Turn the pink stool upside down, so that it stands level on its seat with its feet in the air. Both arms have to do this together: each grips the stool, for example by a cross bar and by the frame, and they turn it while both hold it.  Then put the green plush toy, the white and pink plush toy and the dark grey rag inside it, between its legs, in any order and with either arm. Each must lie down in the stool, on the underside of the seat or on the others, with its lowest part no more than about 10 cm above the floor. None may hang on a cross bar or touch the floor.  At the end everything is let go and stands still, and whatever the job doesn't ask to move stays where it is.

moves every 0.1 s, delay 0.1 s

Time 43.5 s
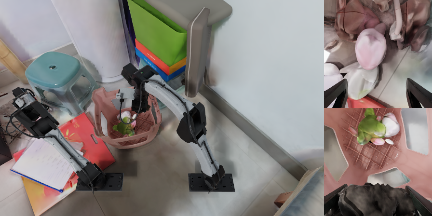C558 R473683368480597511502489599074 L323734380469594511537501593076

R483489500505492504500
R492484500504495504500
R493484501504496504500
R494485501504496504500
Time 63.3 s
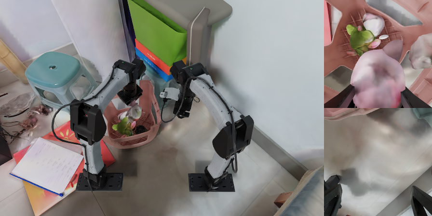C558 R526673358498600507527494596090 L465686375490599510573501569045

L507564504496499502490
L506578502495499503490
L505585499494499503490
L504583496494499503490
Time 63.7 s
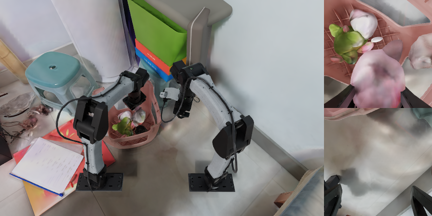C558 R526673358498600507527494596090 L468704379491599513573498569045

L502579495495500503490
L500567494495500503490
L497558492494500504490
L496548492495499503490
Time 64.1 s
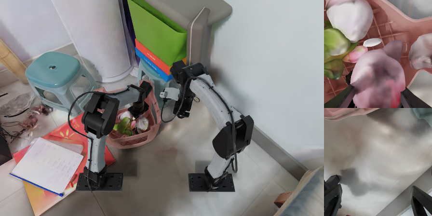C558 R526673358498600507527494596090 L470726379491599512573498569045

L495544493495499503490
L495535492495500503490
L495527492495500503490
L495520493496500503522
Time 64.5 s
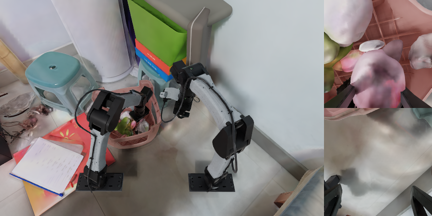C558 R526673358498600507527494596090 L470735379490599511572499569045

L496517494497500502522
L495517493496500502518
L495516492496500503500
L496499492496500503500
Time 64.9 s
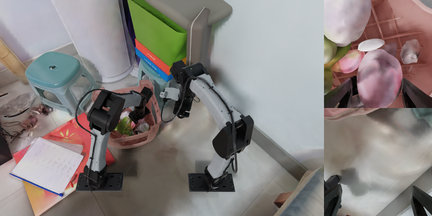C558 R526673358498600507527494596090 L471736379491599512572499569065

L497483491496500503500
L495462492497500502500
L496441500
L494423507506499497500
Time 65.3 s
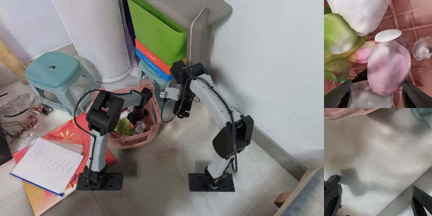C558 R526673358498600507527494596090 L468731373487599503573508568065

L491416508507499497500
L492415508507500497525
L492415511508500497525
L494417511510500496511
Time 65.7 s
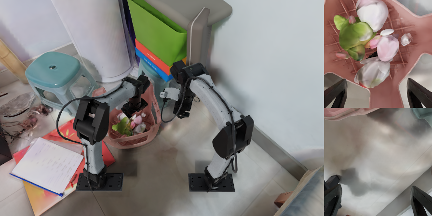C558 R526673358498600507527494596090 L467703372488599507573503569084

L495418510511500496500
L494429508511500496500
L494440508510500497500
L493465506506500499500
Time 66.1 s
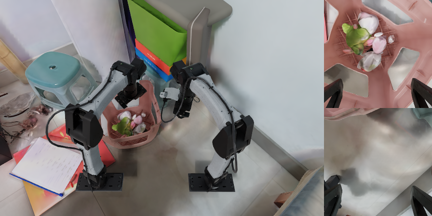C558 R526673358498600507527494596090 L467678373493598517573493568089

L494483507504500500500
L493494505
L493496505
L493496504
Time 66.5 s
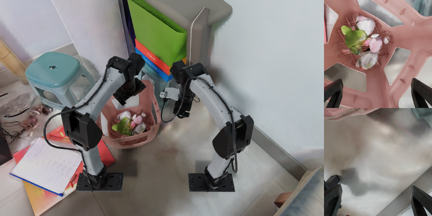C558 R526673358498600507527494596090 L467672373495598520573490568089

L493496504
L494496504
L496498504
L498500502
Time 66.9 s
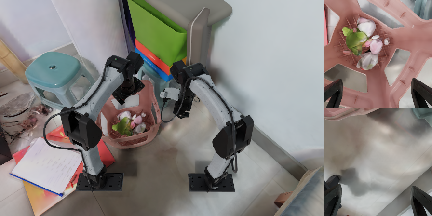C558 R526673358498600507527494596090 L465671374494598521573490568089

hold
hold
hold
hold
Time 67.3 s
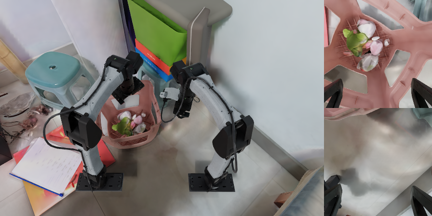C558 R526673358498600507527494596090 L465671374494597522573490568089

hold
L483503497497494500490
L466505492494489499490
L445509485490482498495
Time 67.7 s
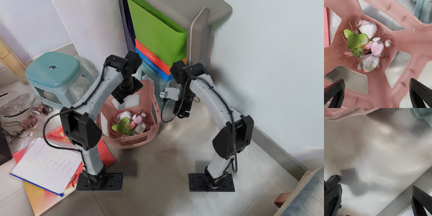C558 R526673358498600507527494596090 L464671374493598521572490569085

L434512477488478496500
L431515471488475495500
L432518468488475494500
L435522464489475493500
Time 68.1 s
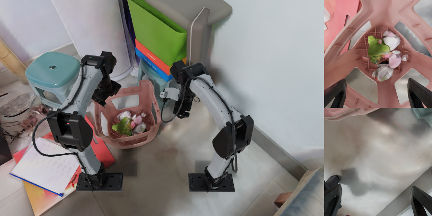C558 R526673358498600507527494596090 L437674369490599507548499587080

L437524462490475493500
L441527458491474493500
L444529457493474493500
L447533456495474493500
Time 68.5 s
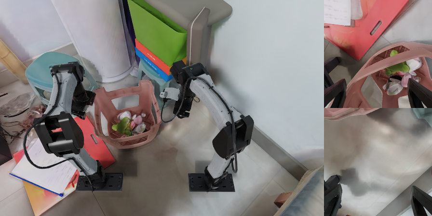C558 R526673358498600507527494596090 L412681356495600492517508598080

L449535455496473494500
L454538452497473494500
L457539450498473495500
L461541447499473496500
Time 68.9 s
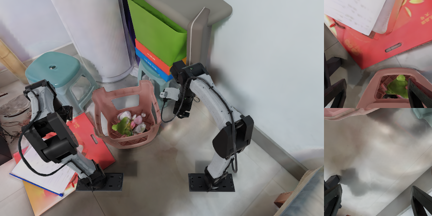C558 R526673358498600507527494596090 L391693341502599487483513598080

L464541446500473496500
L467543444500473497500
L469544444501473497500
L474548442501473497500
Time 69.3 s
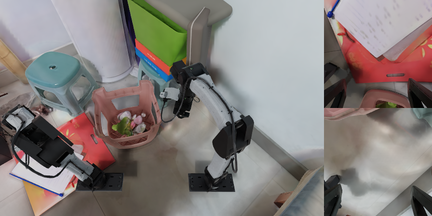C558 R526673358498600507527494596090 L376703325505599490454511588080

L477551441501473496500
L481551440502473497500
L482551441503474498500
L486550442504474499500
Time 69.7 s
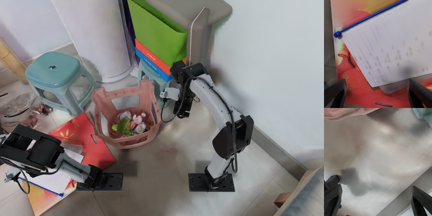C558 R526673358498600507527494596090 L360719301503600494423506564080

L489550445505475499500
L495545455505479499500
L499539465505482499500
L506526485505489498500
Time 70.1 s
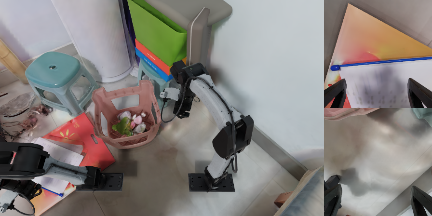C558 R526673358498600507527494596090 L351732280499600496408501540080

L511517498505494497500
L511511506504498497500
L511511507504499497500
L511511506503498497500
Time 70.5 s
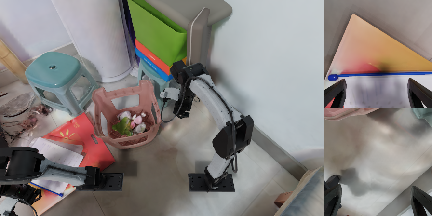C558 R526673358498600507527494596090 L351734276498600497406500535080

L511511506503498497500
L510509505503499497500
L506506504
L503503502
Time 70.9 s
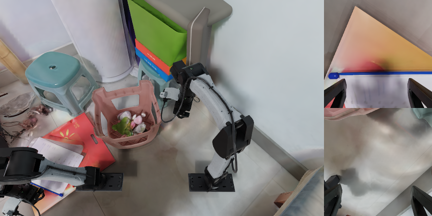C558 R526673358498600507527494596090 L353737277501600500406501534080

hold
hold
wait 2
L496508502
L491517504
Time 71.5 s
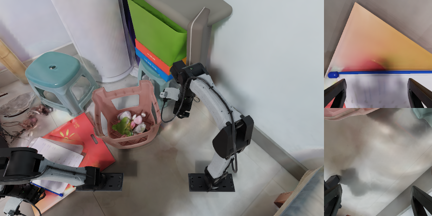C558 R526673358498600507527494596090 L354737278501600501406501534080

L488525506
L484527508
L482523507
L481519508499501503500
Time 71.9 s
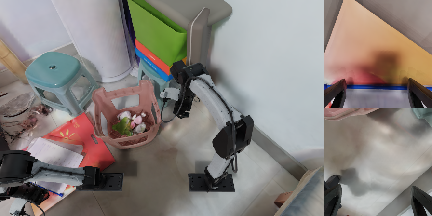C558 R526673358498600507527494596090 L353747278504600501405503532080

L484511508499501503500
L486507507499501503500
L487506510499502503500
L488505513499502503500
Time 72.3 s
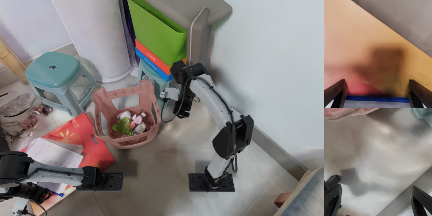C558 R526673358498600507527494596090 L352752279504600500405503531080

L488503517500502503500
L489503520501502502500
L490503522501503502500
L490503523502503502500
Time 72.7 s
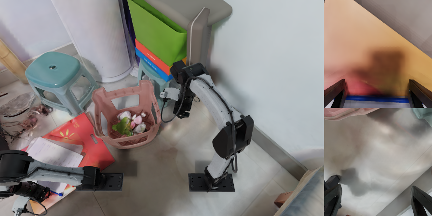C558 R526673358498600507527494596090 L351752280503600497404503529079

L491503524503504501500
L491503525505504501500
L491503524505504501500
L492503523506505501500
